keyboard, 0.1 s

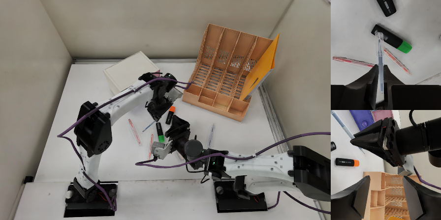R 34 664 336, -59 19 78, 9 -95 30, 55. L -33 746 406, 13 99 11, 71 -2 -70, 10. Camera 856, 1 86 52, 100 -1 0

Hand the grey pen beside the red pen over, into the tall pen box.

R> a13 f11 w3 q2 l2 x1 L> x10
